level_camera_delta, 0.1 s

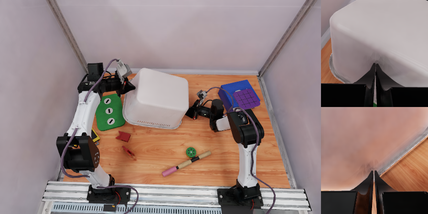R 123 938 524, -89 13 43, 43 54 72, 0. L -140 711 531, 81 39 43, 45 5 -89, 0. Camera 970, -1 86 51, 100 1 0

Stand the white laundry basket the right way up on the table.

R470476487481488513500 L521474481498507497500
